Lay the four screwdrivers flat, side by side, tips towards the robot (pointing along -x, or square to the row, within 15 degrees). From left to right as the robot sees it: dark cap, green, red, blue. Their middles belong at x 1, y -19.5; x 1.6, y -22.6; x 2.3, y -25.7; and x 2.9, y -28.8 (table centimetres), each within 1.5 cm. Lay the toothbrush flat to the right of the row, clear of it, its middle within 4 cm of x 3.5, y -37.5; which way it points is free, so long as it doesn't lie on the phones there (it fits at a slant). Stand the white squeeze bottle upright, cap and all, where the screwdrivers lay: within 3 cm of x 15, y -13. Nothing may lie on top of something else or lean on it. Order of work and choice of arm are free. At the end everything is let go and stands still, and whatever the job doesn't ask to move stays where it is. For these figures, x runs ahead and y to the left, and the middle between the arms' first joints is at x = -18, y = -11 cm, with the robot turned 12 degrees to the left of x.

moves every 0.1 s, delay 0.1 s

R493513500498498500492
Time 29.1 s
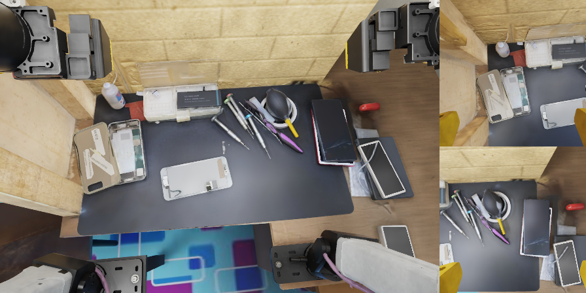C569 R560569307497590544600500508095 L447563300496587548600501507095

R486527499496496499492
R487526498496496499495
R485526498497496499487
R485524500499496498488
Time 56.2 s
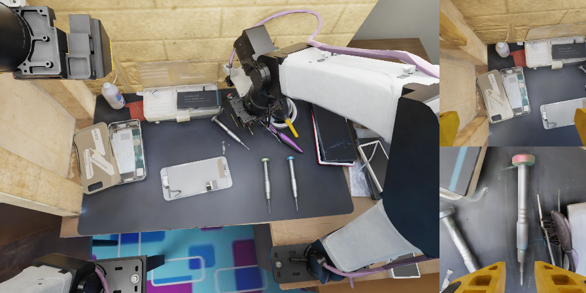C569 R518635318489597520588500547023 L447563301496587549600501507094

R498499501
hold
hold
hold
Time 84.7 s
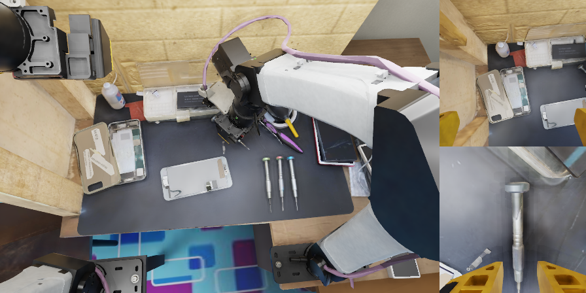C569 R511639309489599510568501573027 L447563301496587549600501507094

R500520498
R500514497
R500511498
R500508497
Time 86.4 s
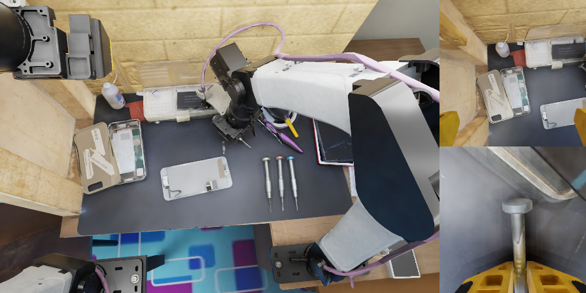C569 R510642311488599511568500573010 L447563301496587549600501507094

R503508494498500498495
R504497494498500499507
R504488494
R506474492
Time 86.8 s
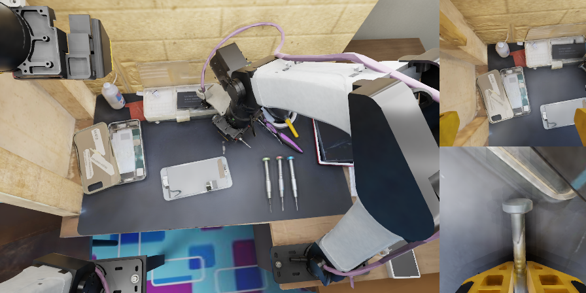C569 R510642311488599511568500573010 L447563301496587549600501507094

R508460491
R506461493
R502464498
R501474501503500501500
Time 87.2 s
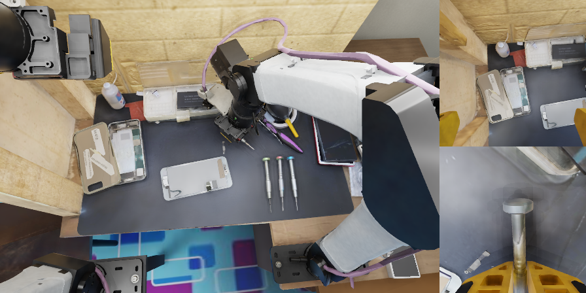C569 R511637308490599507568501573010 L447563301496587549600501507094

R501480501
R500481502503500501500
R499481504504500502500
R499482505504500502500
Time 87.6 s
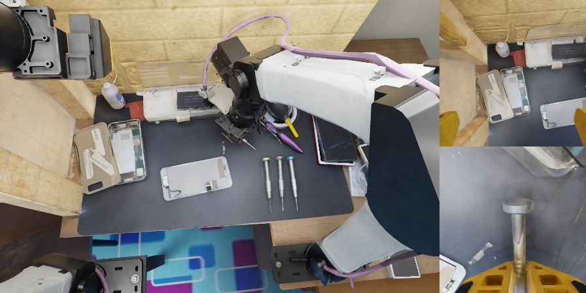C569 R512636308490599506568502573010 L447563301496587549600501507094

R499486504503500502500
R500494502
hold
R501502499
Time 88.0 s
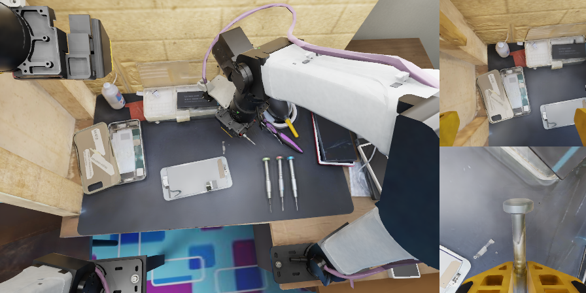C569 R511632309489599510568501573010 L447563301496587549600501507094

R501502500
hold
hold
hold
R499502499
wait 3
R504501489500508500490
R508501479500515499490
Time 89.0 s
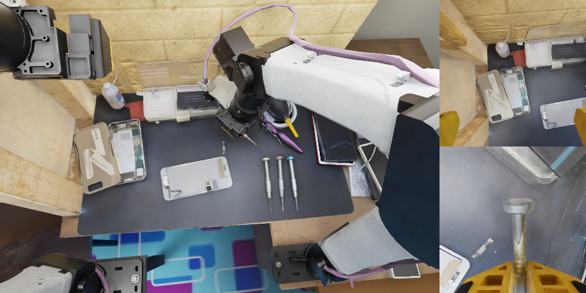C569 R512632309489599509569501573010 L447563301496587549600501507094

R513500469500522499491
R513496469502526499491
R513495470502529499491
R514496471502530499491
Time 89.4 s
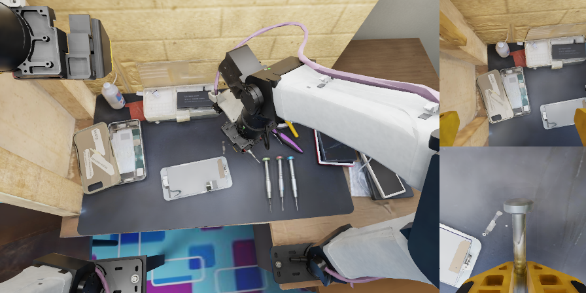C569 R515632297491599509582503557010 L447563301496587549600501507094

R515498470502531499491
R516498469502531498491
R516499470502532498491
R516500471502532497491
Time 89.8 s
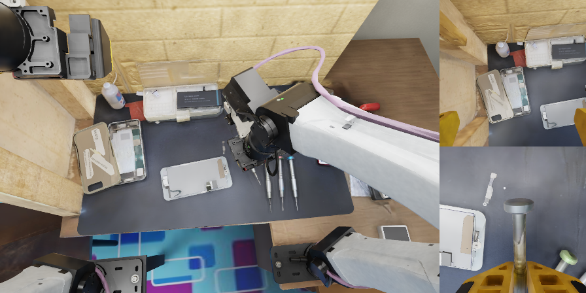C569 R518631287492599512595503533010 L447563301496587549600501507094

R517505474501532497491
R517509476501531496491
R515516482501523496491
R512519488501515496491
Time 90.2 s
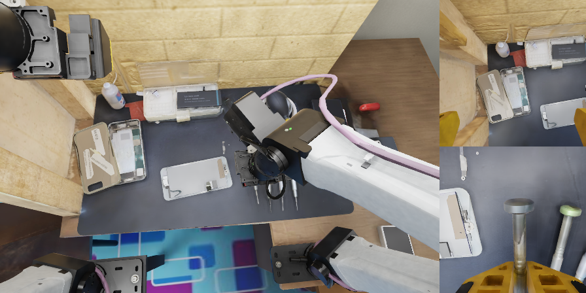C569 R521633280496599513600503509010 L447563301496587549600501507094

R509517494502509497491
R505514501504505498491
R502513504505503499491
R502512505504502498491
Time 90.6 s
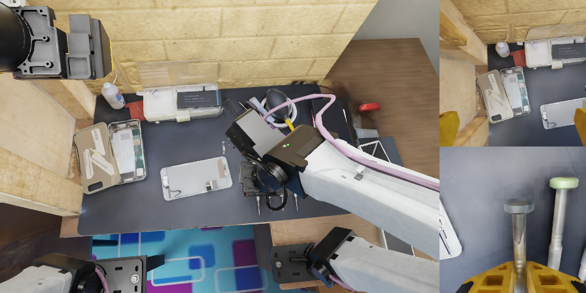C569 R523638276498599511600501500010 L447563301496587549600501507094

R502512504503501498491
R502512504503501497491
R503510503503501497491
R504507505503501497514
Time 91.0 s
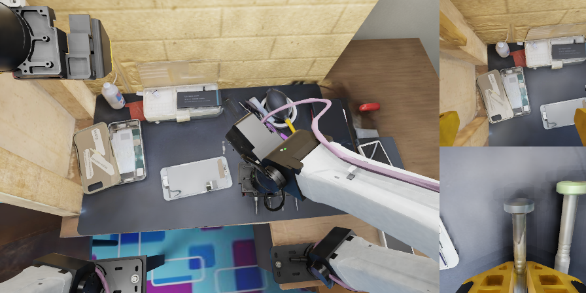C569 R523641276498599512600502500010 L447563301496587549600501507094

R505504507503501497508
R505504507503501497506
R506504505502501496500
R506503504502500496500
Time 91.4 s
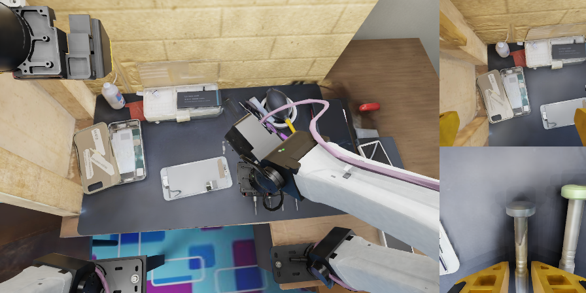C569 R522641277497599513600503500018 L447563301496587549600501507094

R506503503502500496500
R506502503502500496500
R506502504502501496500
R506502503502501497500
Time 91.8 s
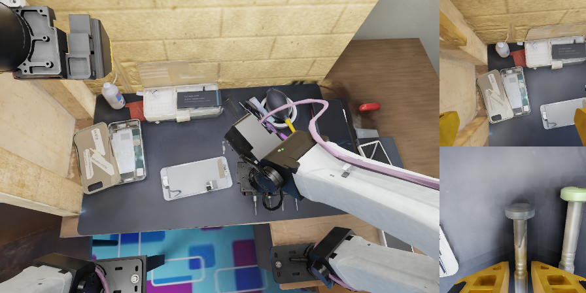C569 R523642277499599513600501500018 L447563301496587549600501507094

R504502502
R503501501
hold
hold
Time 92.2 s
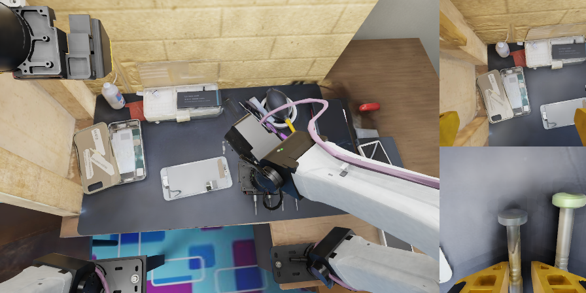C569 R524642278500599515600500499018 L447563301496587549600501507094

hold
R501484499
R501467499
R501453505500499500500
R502446510
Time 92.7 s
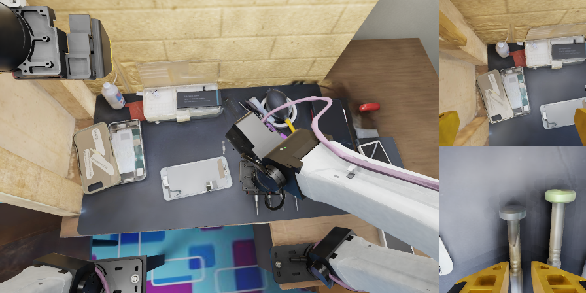C569 R523636279500599516600500499018 L447563301496587549600501507094

R507460512498490498500
R512475511496482495500
R514487514494475495500
R512493520494472495500
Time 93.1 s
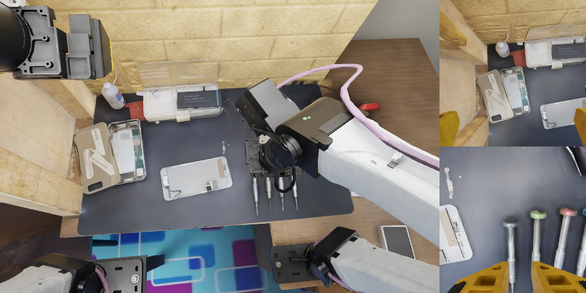C569 R527626285501599516600497508018 L447563301496587549600501507094

R509494525495470497505
R506495528496468498505
R505494529497467499508
R505495530497467500506
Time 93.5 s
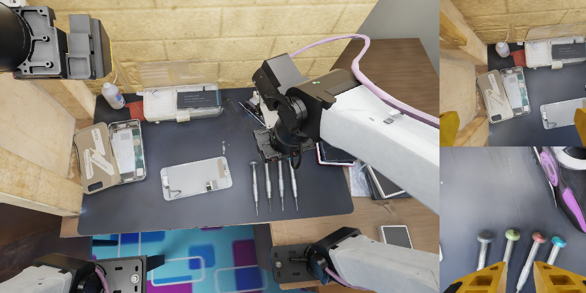C569 R533626294504599512594492533024 L447563301496587549600501507094

R505495531497467500500
R504496530497468500500
R499496522498475501500
R498500517498477502500
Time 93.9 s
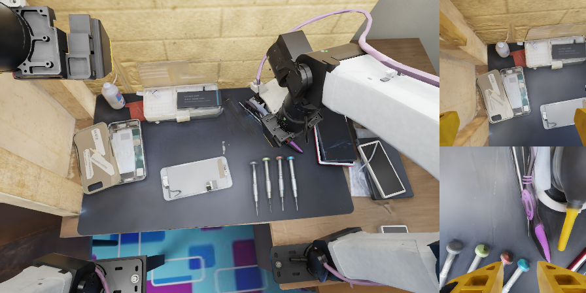C569 R538626303505599510582490556027 L447563301496587549600501507094

R497502515498478502500
R497503515498480502500
R495504514500486503500
R493504511501491504500
